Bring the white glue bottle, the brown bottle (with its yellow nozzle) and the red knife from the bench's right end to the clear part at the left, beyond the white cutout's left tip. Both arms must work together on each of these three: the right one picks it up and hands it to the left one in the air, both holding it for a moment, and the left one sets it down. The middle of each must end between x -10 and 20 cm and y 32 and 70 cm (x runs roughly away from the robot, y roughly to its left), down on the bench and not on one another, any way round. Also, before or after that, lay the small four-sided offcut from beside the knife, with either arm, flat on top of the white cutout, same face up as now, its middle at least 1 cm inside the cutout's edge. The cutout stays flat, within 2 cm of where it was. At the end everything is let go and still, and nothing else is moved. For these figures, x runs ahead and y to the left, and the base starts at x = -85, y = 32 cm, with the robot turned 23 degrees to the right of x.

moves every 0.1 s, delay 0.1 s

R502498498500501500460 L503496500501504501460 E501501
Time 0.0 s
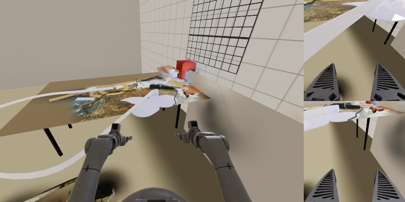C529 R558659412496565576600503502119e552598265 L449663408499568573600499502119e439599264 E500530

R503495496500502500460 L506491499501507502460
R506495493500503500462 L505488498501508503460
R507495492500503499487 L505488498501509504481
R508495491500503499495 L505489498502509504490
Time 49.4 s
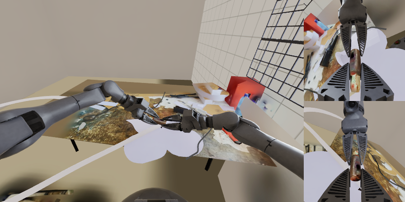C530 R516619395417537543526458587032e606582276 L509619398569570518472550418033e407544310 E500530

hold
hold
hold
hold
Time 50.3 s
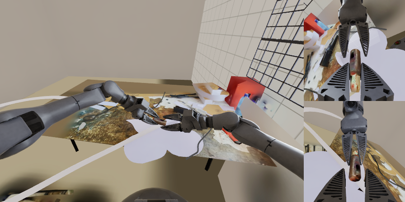C530 R517619395418537543527458587061e607582276 L509619398569570518472549418033e407544310 E500530

hold
hold
R501497498 L498502502
R503496496 L497504504
R504496496 L496504504
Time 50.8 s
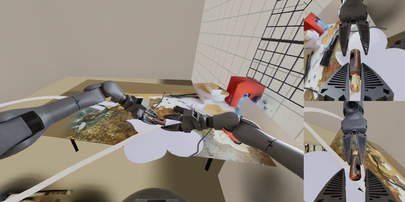C530 R517618395418537543526458587061e607582275 L508619398569570519473549417033e407544310 E500530

R503498497 L498503502
R503498497 L498503502
R503498497 L499504502
R503498496 L499503502
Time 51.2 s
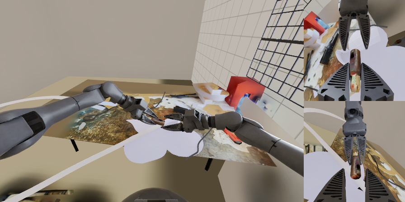C530 R518617394418537543526458587061e609581274 L507621400569570519473549417033e407545310 E500530

R503497496 L499503502
R503497497 L498503502
R502498497 L498503502
R502498497 L498502503
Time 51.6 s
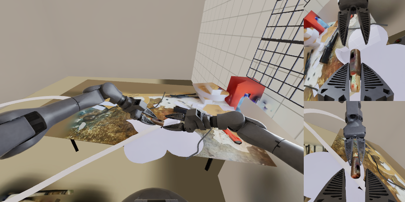C530 R520616393418537543526458587061e610581273 L506622401569570519473549417033e408545311 E500530

R503498497 L498502503
R503497497 L498503502
R503498497 L498503501
R503498497 L498503501e504495505
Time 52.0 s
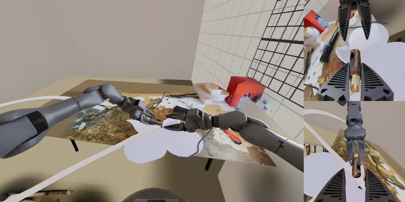C530 R521615392418537543526458587061e611580272 L505623402569570519473549417033e409545311 E500530

R502498498 L499502500e503494504
R500499499 L500496503
L500497502
hold
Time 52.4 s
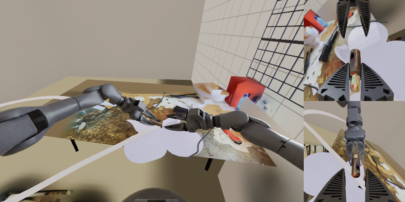C530 R521614391418537543526458587061e612579271 L504624402569570519472549417033e410544312 E500530

hold
L502498500
L501499500
hold
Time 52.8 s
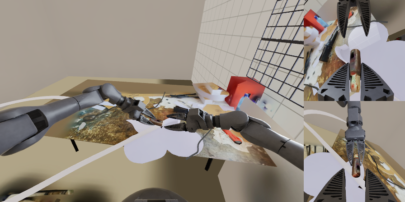C530 R521614391418537543526458587061e612579271 L504624402569570519472549418033e410543312 E500530

hold
hold
R507501504499502501500e500500499
R527502517496510502500e503499494
R556506531492520503500e507498488
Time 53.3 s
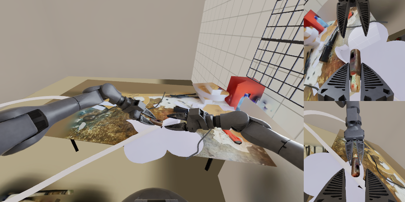C530 R524614393419536545530459586061e613579270 L504624402569570519472549418033e410543312 E500530

R583514535488527503500e510496482
R605523531484532503500e513494478
R621530519482535502500e515491475
R628536502481535501500e516488473
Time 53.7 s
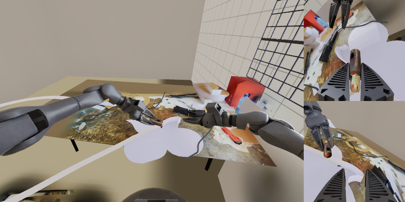C530 R561616408440541569565475572061e617577264 L504624402569570519472549418033e410543312 E500530

R624539484480533500500e516486474
R613537470480530499500e514485477
R595532461482525499500e513485480
R574527458484520499500e511486483
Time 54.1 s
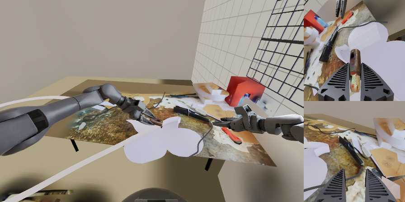C530 R610626403474559576592491538061e622572255 L504624402569570519472549418033e410543312 E500530

R553520463487514498500e508488488
R529513475492508499500e505493493
R511507489497503499500e502497497
R502503497
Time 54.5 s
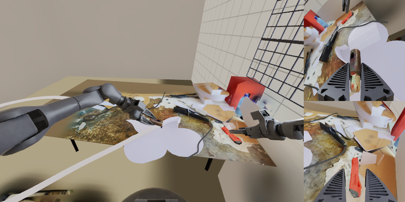C530 R629632392488570570597494522061e625568251 L504624402569570519472549418033e410543312 E500530

hold
hold
hold
L501497503499499498490e500501500
L503490512499493493490e498505497
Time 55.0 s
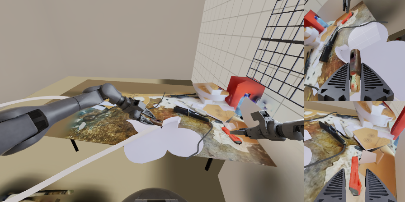C530 R629633391489570570597493522061e625568250 L505623403569569519473550417033e409544312 E500530

L502481524498485487490e492510491
L493477536497478483490e488515485
L478477546495471480490e486519481
L458482550492466478490e483521476
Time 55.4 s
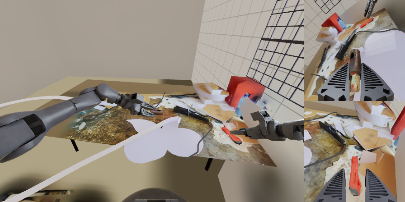C530 R629633391489570570597493522061e626567250 L504612416576554536504551414033e406548308 E500530

L435493549490463479490e482522471
L414506542488461481490e481522467
L399523529485460484490e480520464
L389539511483461487490e480516462
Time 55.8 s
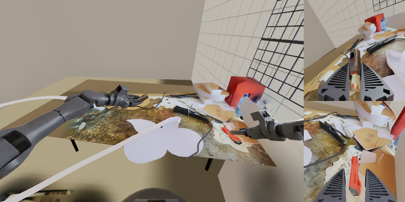C530 R629633391489570570597493522061e626567250 L476604438562537569563530428033e399555297 E500530

L387550492482463490490e481513461
L392556474481467493490e482510462
L404558459480472496490e484506464
L417555451481477499490e487503467
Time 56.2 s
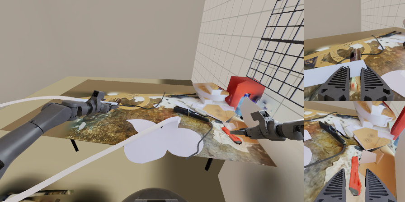C530 R629633391489570570597493522061e626567250 L430618436527548583594505466033e392560283 E500530

L433547448483482501490e489501471
L449538451486486501490e491500476
L464528460489491502490e493499482
L479518474493495502490e496499489
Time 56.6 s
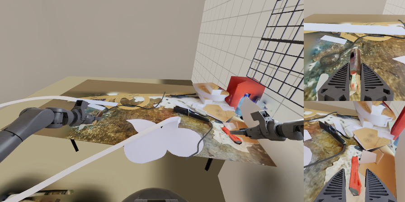C530 R629633391489570570597493522061e626567250 L405633419507564576600500491033e388560272 E500530

L492508488497498501490e498499496
L498503495
L499501498
L499501499
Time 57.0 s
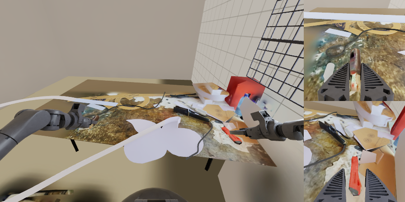C530 R629633391489570570597493522061e626568250 L401636414504567574600500494033e387560270 E500530

L499501499
L499501499
L499500499
L499500499
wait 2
R500503503 L499503499
R499505506 L499505500
R498506510 L499507500
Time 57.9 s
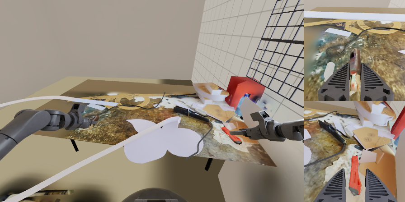C530 R629634391489571570597493522061e625568251 L401637414504568573600501494033e387560270 E500530

R498505513 L501508501
R498505514501499501500 L502509501
R498506514 L502509501
R497506513 L501509501
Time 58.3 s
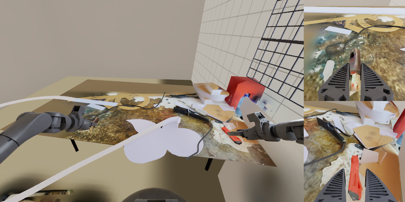C530 R629639395489571569597493523061e624569255 L401640414504568573600501494033e387561270 E500530

R496506511 L501509501
R496506509 L502507501
R497507508 L502505501
R497506506 L502503501500501499528
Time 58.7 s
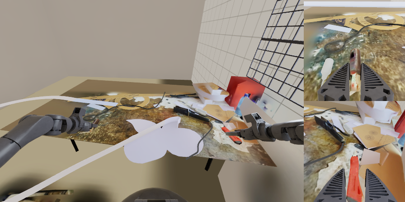C530 R629642398489571569597493523061e623571258 L400643414504568573600501494033e388562270 E500530

R496503504 L501502501500501499528
R496501503500499501488 L500499502501500500525
R497501502500499501488 L500498502501500500505
R498499502501500500494
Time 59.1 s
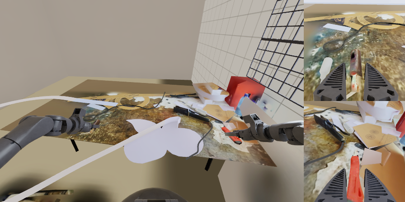C530 R628644399488571569597494523052e622572259 L401644414505568573600501493059e388562270 E500530

R498499501
hold
hold
R499500500500500501460 L500497500
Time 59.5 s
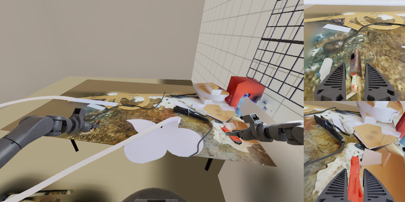C530 R628644399488571570597493523048e622572259 L401643414505568573600501493059e388562270 E500530

R499500500500500501460 L500495499
R499500500500500500466 L501491497
R499500500500500500467 L500489495
R499500500500500500467 L500491496
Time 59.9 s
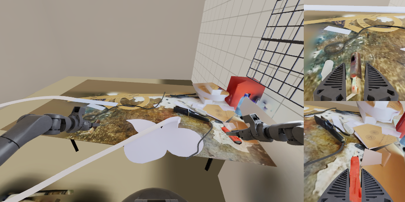C530 R628644399488571570597494523034e622572259 L401640414505567574600500493059e387561270 E500530

L500492496
L501490495
L500488495
L501494496
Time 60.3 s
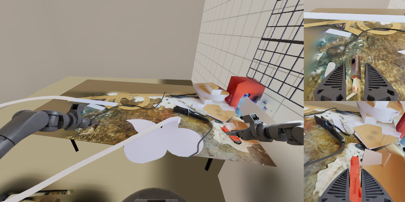C530 R628644399488571570597494523034e622572259 L401635413505567574600500493059e386560269 E500530

R500495500 L500493496
R500491500 L501490495
R502491499 L500490496
R502492499 L501496496
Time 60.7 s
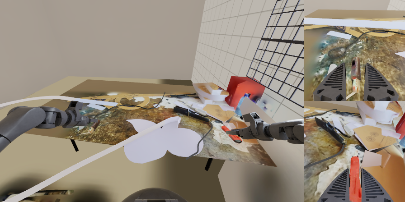C530 R627641399488570570597494523034e622572259 L401630413505567574600500493059e385558268 E500530

R501493499 L500498497
R501492499 L501499497
R501493499 L501499497
R501494499 L501500497
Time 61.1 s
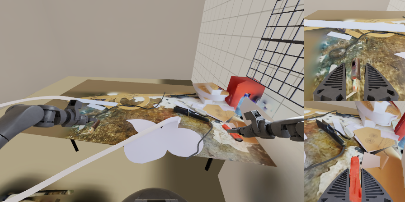C530 R627638399488570570597494523034e623570258 L401629412505567574600500493059e385558267 E500530

R501494500 L500500497
R501495500 L500500498
R501494500 L501500498
R501494500 L501500498
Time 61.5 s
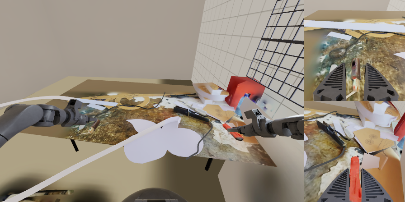C530 R627636399488571570597494523034e623570259 L401628412505567574600500493059e385557267 E500530

R501495499 L501499498
R501497499 L501499498
R501497500 L501500498
R501496500 L500500498
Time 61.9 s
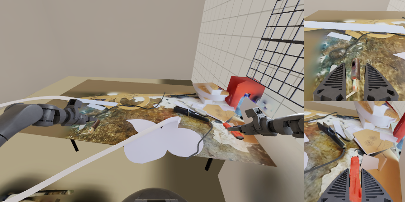C530 R627634399488570570597494523034e624569259 L401627412505567574600500493059e385557267 E500530

R501494500 L500500498
R501493500e498502501 L501500498
R501495499e498503501 L501499498
R499498499 L501500498
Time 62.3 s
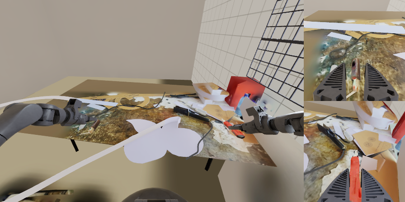C530 R628632399488570570597494523034e624569259 L401627412505567574600500493059e385557267 E500530

hold
hold
hold
hold
R501498501
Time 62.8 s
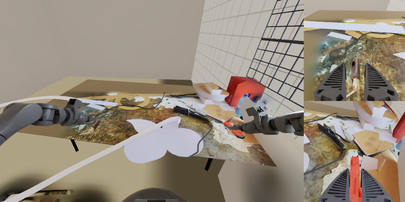C530 R628632399488571570597494523034e624569259 L401627411505567574600500493059e385557267 E500530

R501498501
hold
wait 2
R495500503501498500490e499501501
R478500512504493498490e496506503
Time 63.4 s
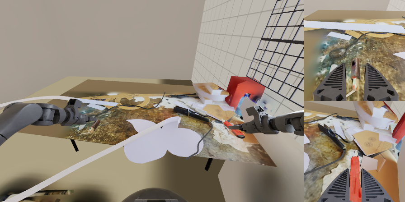C530 R628631399488571570597493524034e623569259 L401627411505568574600500493059e385557267 E500530

R452501523508486497490e492511507
R423497531511479496490e488515511
R398490532514473495490e484517515
R374484526517467495490e482518517
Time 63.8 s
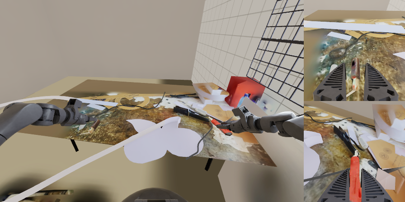C530 R606633407476565572588484544034e620573262 L401627411505568574600500493059e385557267 E500530

R358481512518463495490e481516519
R354479496517462495490e481514520
R361479481516463495490e481511520
R380482470515466496490e484509518
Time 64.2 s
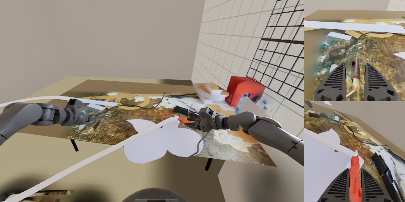C530 R551629409445553565554463576034e613579269 L401627411505568574600500493059e385557267 E500530

R408486469512473497490e487506514
R444490478507483498490e492503509
R475493490503493500490e496501505
R491497497
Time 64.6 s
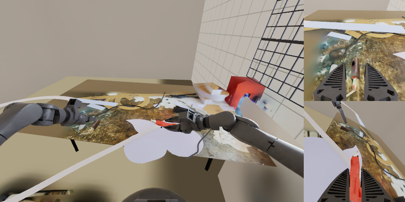C530 R521625399429549551526451583034e609582274 L401627411505568574600500493059e385557267 E500530

R495500498
R496500498
R496500498
R496500498
R497500499
R498500499
